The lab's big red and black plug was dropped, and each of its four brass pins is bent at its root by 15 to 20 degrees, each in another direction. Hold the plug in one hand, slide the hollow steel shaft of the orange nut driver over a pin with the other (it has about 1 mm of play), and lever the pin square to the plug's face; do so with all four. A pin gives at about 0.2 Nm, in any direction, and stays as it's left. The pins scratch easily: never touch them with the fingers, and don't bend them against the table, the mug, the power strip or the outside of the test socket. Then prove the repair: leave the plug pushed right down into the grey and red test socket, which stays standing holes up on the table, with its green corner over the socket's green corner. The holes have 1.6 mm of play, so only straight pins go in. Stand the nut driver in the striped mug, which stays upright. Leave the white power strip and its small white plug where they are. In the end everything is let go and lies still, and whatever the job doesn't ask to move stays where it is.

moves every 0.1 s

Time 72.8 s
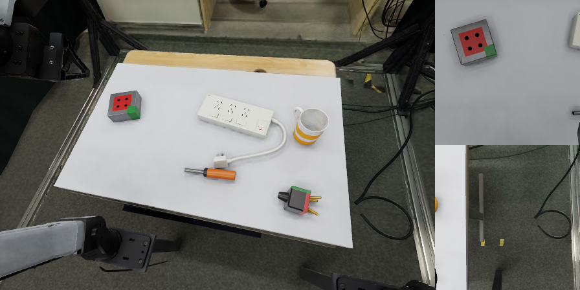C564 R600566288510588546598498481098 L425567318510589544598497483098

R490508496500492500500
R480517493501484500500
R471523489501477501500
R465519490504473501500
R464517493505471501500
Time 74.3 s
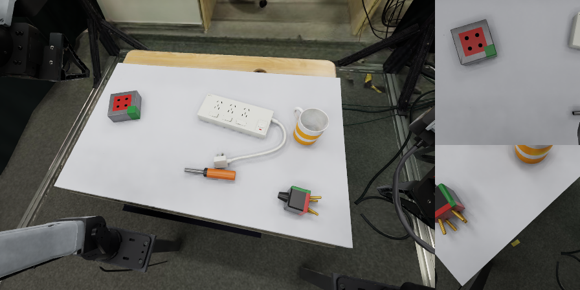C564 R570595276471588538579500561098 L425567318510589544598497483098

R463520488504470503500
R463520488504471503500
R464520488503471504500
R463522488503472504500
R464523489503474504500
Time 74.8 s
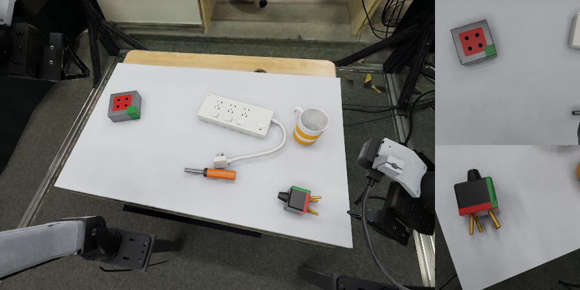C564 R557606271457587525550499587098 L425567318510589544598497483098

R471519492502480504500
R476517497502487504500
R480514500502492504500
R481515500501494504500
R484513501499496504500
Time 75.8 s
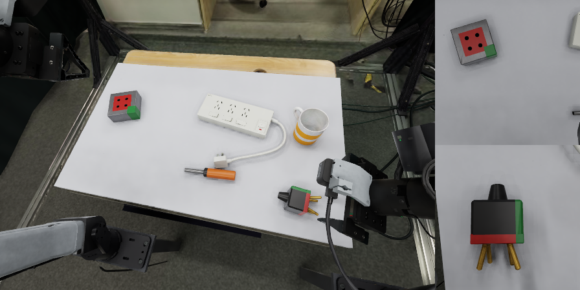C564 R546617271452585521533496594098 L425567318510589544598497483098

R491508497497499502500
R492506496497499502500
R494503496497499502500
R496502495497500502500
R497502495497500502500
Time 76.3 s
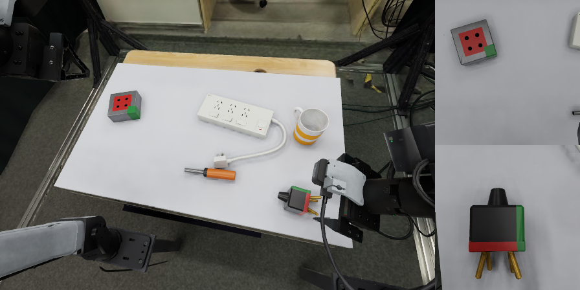C564 R545618272451585520533496594098 L425567318510589544598497483098

R497502494497500502500
R497502494497499502500
R497501494497499501500
R497500495
R498500496
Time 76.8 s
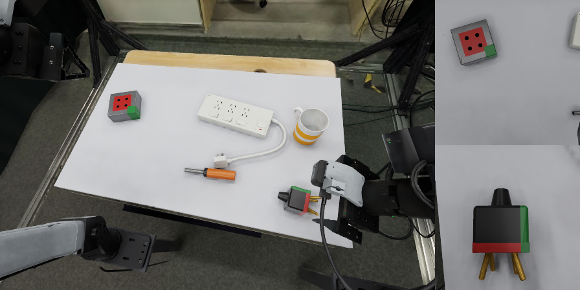C564 R545619271451585519532498595098 L425567318510589544598497483098

R499500497
hold
hold
hold
hold
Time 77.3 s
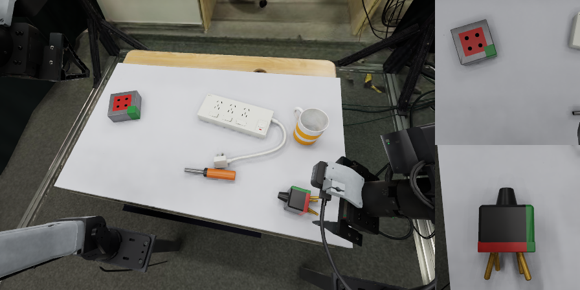C564 R544619270450585517532499595098 L425567318510589544598497483098

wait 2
R495509502
R490518503500501500500
R487526505
R488528508
R493518512503503499500
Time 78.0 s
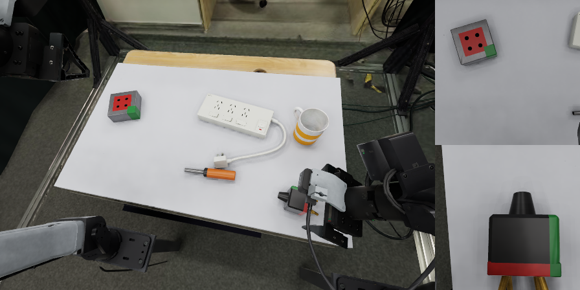C564 R540626268449585513531504595098 L425567318510589544598497483098

R494514514504503499500
R494513514505503499500
R494515511504502499500
R497512509504502498500
R498509510504502498500
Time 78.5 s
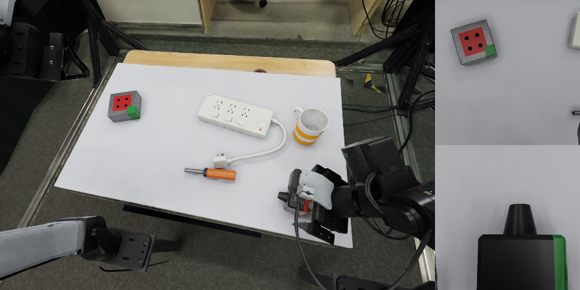C564 R537631270449585514531503595098 L425567318510589544598497483098

R498508510504502498500
R498511508503502498500
R499511507503502498500
R499511507503502498500
R499510507503502498500
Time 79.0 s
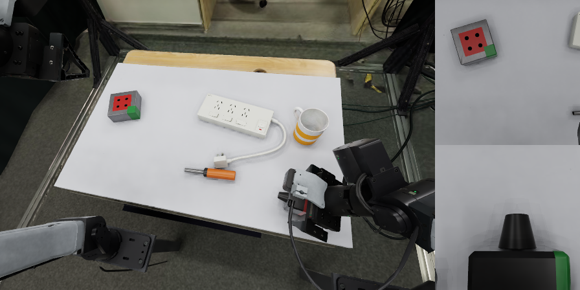C564 R535634271449585514532503595098 L425567318510589544598497483098

R500508507503502498500
R501505506503502498500
R502503506503502498500
R503503504503501498500
R503504504502501498500
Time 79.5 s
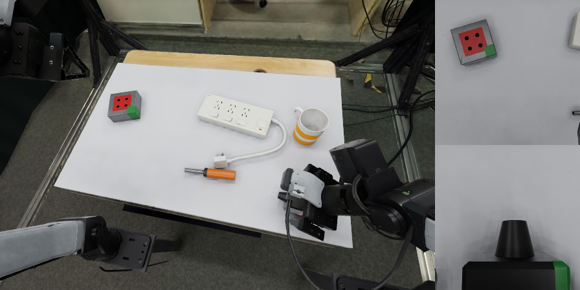C564 R534635272449585515532502595098 L425567318510589544598497483098

R504504503502501498500
R503503503
R503502502
R502501502
hold
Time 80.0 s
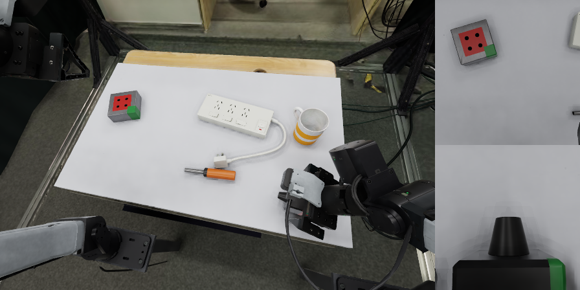C564 R535636273450585517533500594098 L425567318510589544598497483098

hold
hold
hold
R500500499500500500460
R500500499500500500460
R500500500500500500460
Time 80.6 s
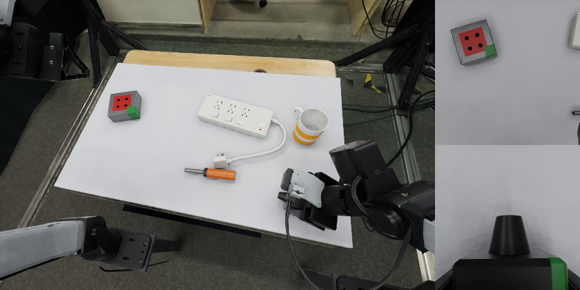C564 R535636273450585517533500594059 L425567318510589544598497483098

R500499501500500500460
R499499500500500500460
R499499500500500500460
R499499500500500500460
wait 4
R499484501 L499505501498498499500
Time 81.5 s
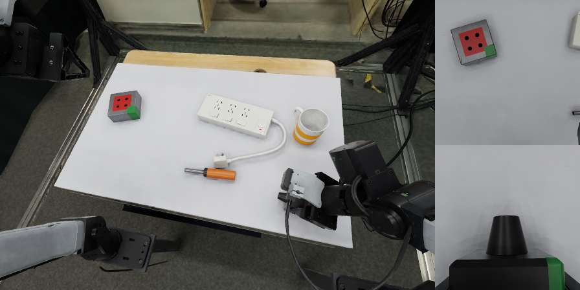C564 R535636273451585517533500594052 L425567318510589544598497483098

R498469502 L498510502496495498500
R496456503 L497514503494494497500
R485453510 L496517504493493497500
R476459511 L495517505493492497500
R472469511499501501490 L495516504494491497500
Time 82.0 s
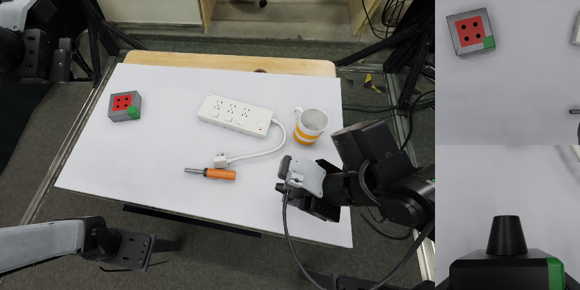C564 R532623275451585518532498595052 L425572318510592539599494488098

R468480515498503500490 L495515504494491496500
R465488519499504500490 L495515504494491496500
R462492523500505501490 L494515505494491496500
R459492527501505502490 L496516504494491496500
R456489531503505503490 L496516504494491496500
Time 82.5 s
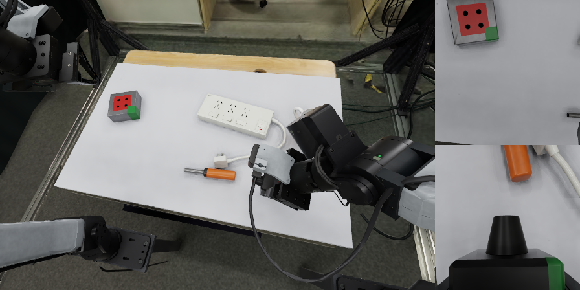C564 R518621280454588514533503594052 L423578320510594532599490500098

R454486533505505504490 L497516504493491496500
R454486532505505504490 L496516504493491496500
R454487532505504504490 L496517504493491496500
R454488531504504504490 L496516503493491495500
R454488531504504504490 L496516503493491495500
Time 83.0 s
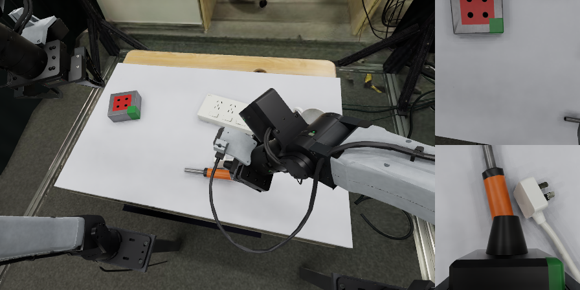C564 R501621290455588516536501593052 L421583321510596526599487511098

R454488530504504504490 L497516503493491495500
R455488529504504503490 L498517502493491495500
R455489527503504503490 L498517502493491495500
R456491526502503502490 L498517502493491495500
R457492525501503502490 L497516502493491495500
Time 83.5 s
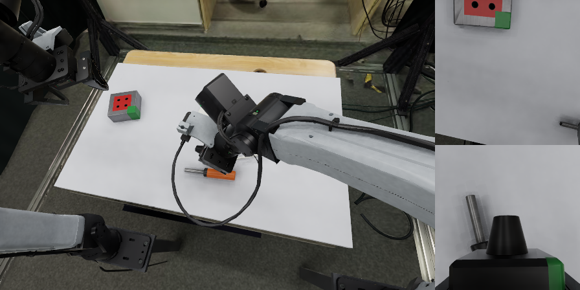C564 R484620300455587519538500592052 L420589323511597519596485522098

R458492524501503502490 L497517501492491495500
R459493523501503502490 L498517501492491495500
R459493522501503501490 L498517501492492494500
R458494522501503501490 L498517500492492494500
R458495522501503501490 L498517500492491494500
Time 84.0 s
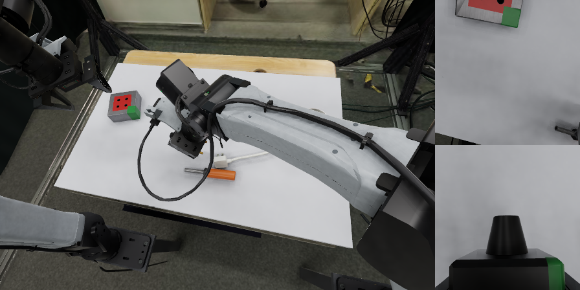C564 R467619309455587520540500591052 L419595324514598513593483532098

R460496520500503500490 L499517500492491495500
R466505517 L500512499494493496500
R474512513 L500508498495496497500
R483517508 L501504497497497497500
R488512505 L501503496497498497500
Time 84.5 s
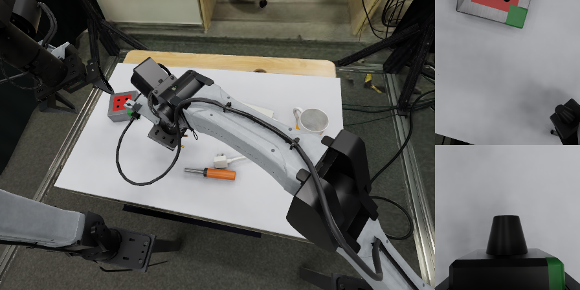C564 R456624316456588520542500591052 L418598325515598510591482538098

R492509504 L501503496497498497500
R494505502502502502490 L501503496497499498500
R493504503503501503490 L501503496497499498500
R493505503503501503490 L501503497
R490495505504501505490 L501502497
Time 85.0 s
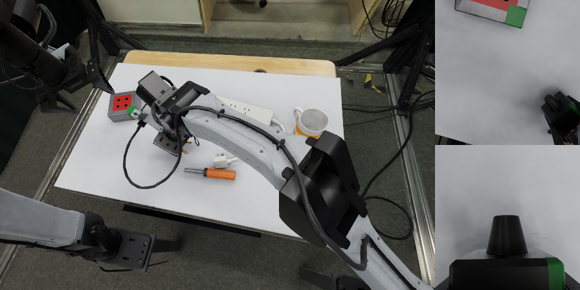C564 R457632315460590518543501590052 L418598325517598510590481539098

R488491507505500506490 L501501497
R489493506505500506490 L500500497
R490495505504500505490
R490493505504500505490
R489487506505500506490
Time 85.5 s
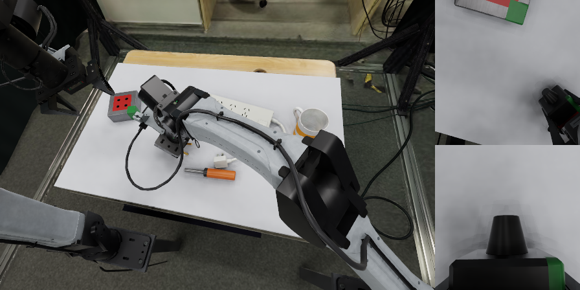C564 R456634315459590519543501590052 L418598325517598508590481539098

R490486505505500505490
R491487504504500505490
R491485504504500505490
R491484504504500505490
R492485504504500504490
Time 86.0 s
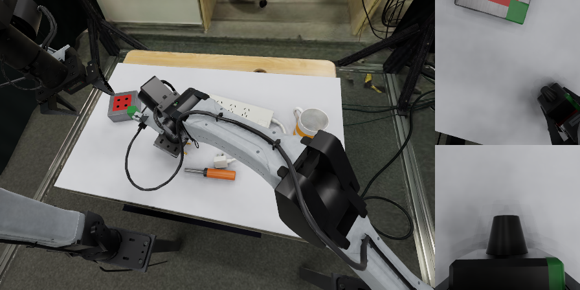C564 R455635316458589520543500590052 L418598324517598508590481540098

R494486503503500504490
R496487502502500503490
R498488502
R499490502
R499493501
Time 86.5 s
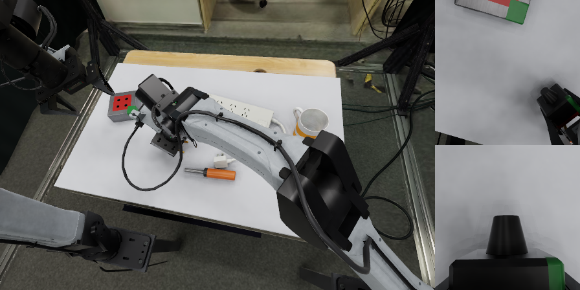C564 R454632316456587521543500590052 L418598324517598508590481540098

R500496501
R500498501
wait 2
R500503501
R500506501
R500509501
R500512500
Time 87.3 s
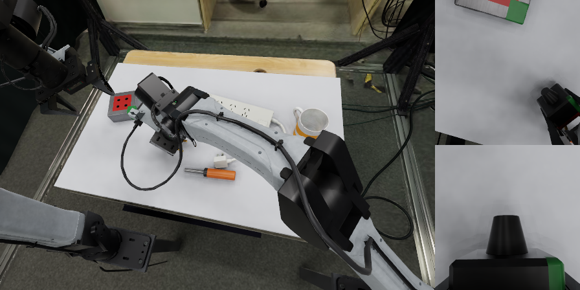C564 R453632317455586522543499590052 L418598324517598508590481540098

R502515499
R502516499
R502514499
R501510500
R501508500
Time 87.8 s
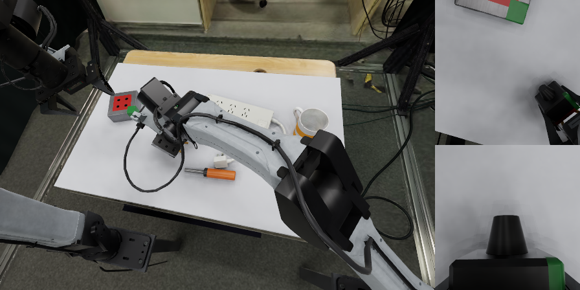C564 R453634317455587522543499590052 L418598324517598508590481540098

R501507500
R502508499
R502508499
R502508499
R502506499
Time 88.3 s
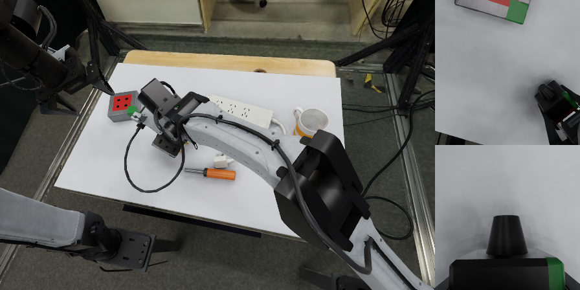C564 R453635317455586522543499590052 L418598324517598508590481540098

R501505499
R501505499
R501504499
R500503499
R500502499
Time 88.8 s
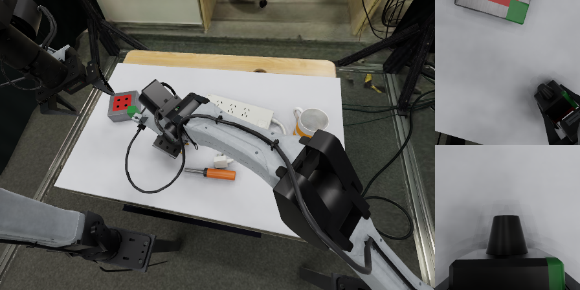C564 R454636316455587522543499590052 L418598324517598508590481540098

hold
hold
R500501500500500500537
R500500500500500500537
R500500500500500500531
R502502499
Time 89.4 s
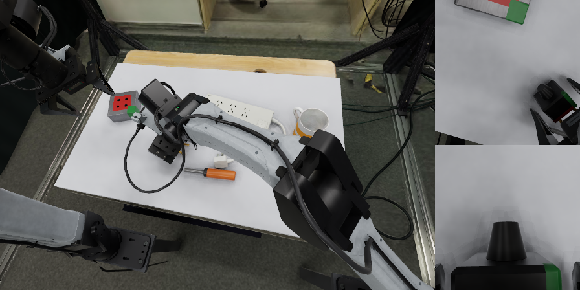C564 R453635317454586522543499590087 L418598324517598508590481540098

R502502498
R502502498
R502502499
R503502499
R502502499
R502502499
R502502499
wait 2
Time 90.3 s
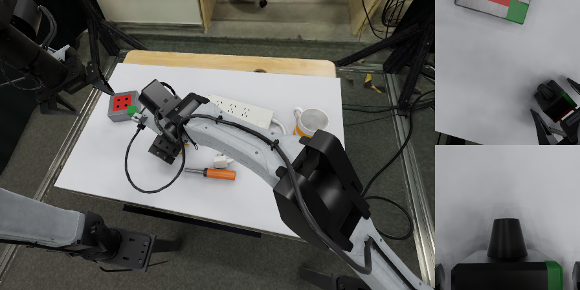C564 R453635316455586522543500590087 L418598324517598508590481540098

hold
R506487497
R511473494
R511469494
R511457494
R513455495
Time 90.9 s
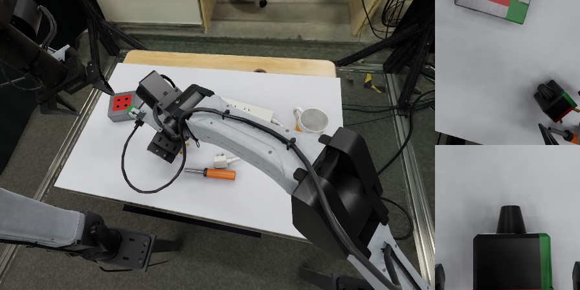C564 R456626314455586522543500590087 L418598324517598508590481539098

R514467494
R521473491500498502500 L507505499496496498500
R528479486501496504500 L515511497492491496500
R525483487501496505500 L516512497491490496500
R520484490506494512460 L520516495489488494500
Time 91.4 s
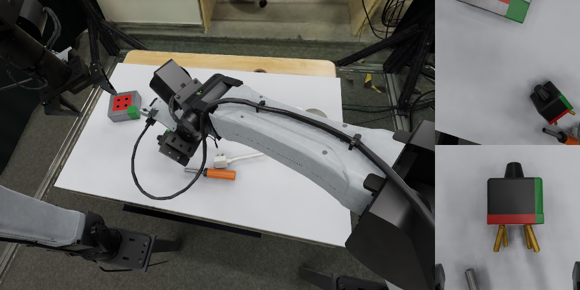C564 R468618308454587519542502591078 L420600325518598506587481545098

R518490490509491518460 L523519492487486493500
R518498488508491517475 L523519491487486493500
R515496492510490520495 L524520491486486493500
R512492494512489523500 L525519492486485492500
R511492492511489522500 L523518492487486493500
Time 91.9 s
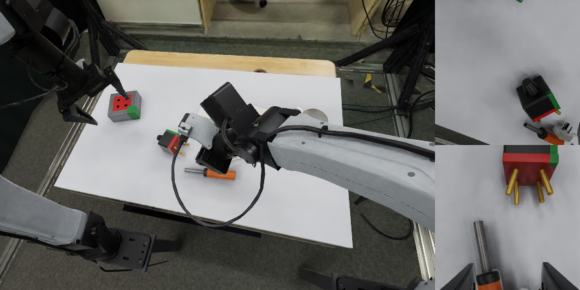C564 R482623299440578517535506594045 L427605323524597497579483559098

R512491491512489523500 L524518492486485492500
R513490490513488524500 L525519492486484492500
R513491489512488521500 L524518493487486493500
R514491489512488522500 L525518493486486493500
R514490489513488522500 L525517493487485493500
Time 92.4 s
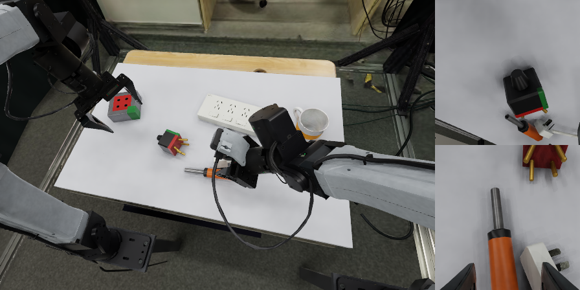C564 R493626292424563516525506597045 L434610322531594489567486573098

R516492487512488521500 L524517493487486493500
R506488494510490516500 L525518491486485492500
R496483500509492512500 L525518493486485492500
R491483503508494508500 L524517492486486493500
R493488501506496506500 L519512494489489495500
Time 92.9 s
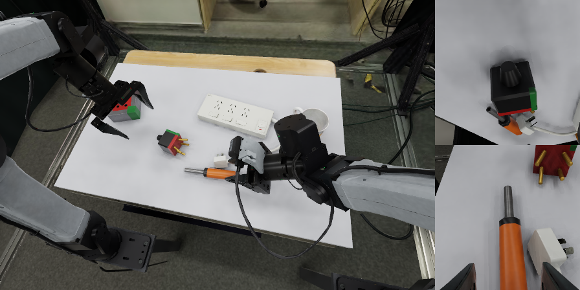C564 R497626290415551514518504598045 L440615320539591484556491582098

R495492501505497504500 L517510494490491495500
R496493501504498503500 L515510493491491495500
R497496500503498502500 L515511492490492495500
R499498500 L516511491490492496500
L516510492490493496500
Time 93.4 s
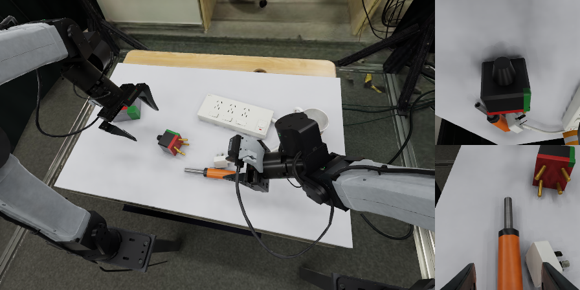C564 R495623290413548514515500599045 L443618320544588482548494588098

L515510492490493496500
L513509492491494496500
L511508492492495497500
L509506492493497497500
L508505493494498498500
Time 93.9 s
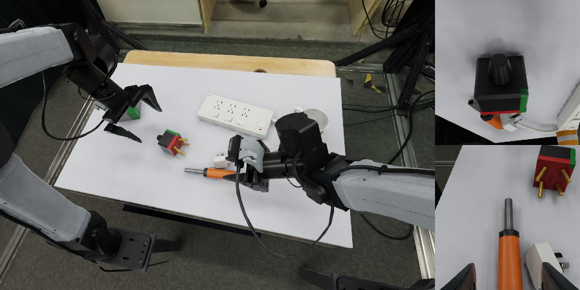C564 R495623290413547514515500599045 L445619320546587481544496590098

L507505492494498498500
L507505492494498498500
L507505492494498498500
L506504493494499498500
L504502495496499499500
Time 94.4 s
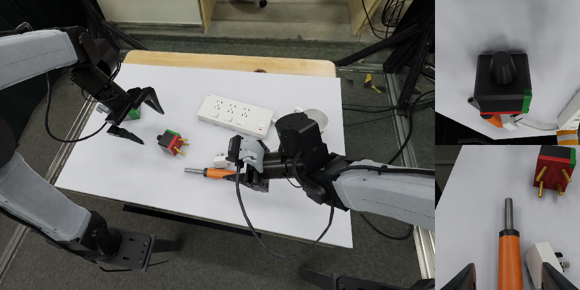C564 R495623290413547513515500599045 L447620319548585479542499591098

L502500496
L500499497
L500498498
L500498498
L500499498
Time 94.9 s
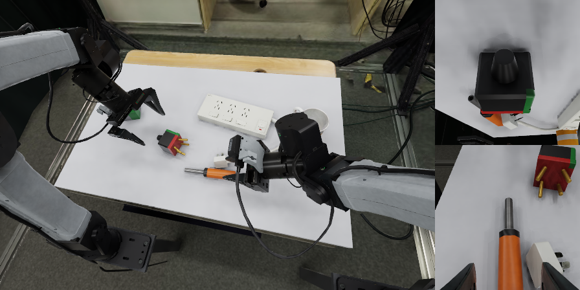C564 R495623290413547513515500599045 L447621318548585478542500591098

L499499499
hold
hold
hold
hold
R499513498 L503505499
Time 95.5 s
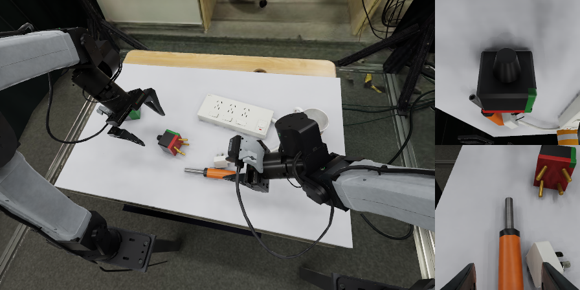C564 R495624290413548513515500599045 L447621318548585477542501591098

R498524497 L506511497
R497531498 L509516497501499499500
R495532500 L511517500503499499500
R492523503 L511516504504498499500
R491518505503501502500 L511515506505499499500
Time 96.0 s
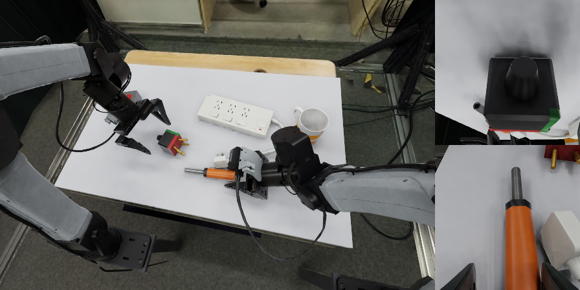C564 R496635288414549512515502599045 L450627314548584474542504590098

R487511504503501502500 L511515506505499499500
R483507502 L510515506504499499500
R481502501 L510515505504498499500
R481500503 L509514506504498499500
R483499506 L508513505503498499500
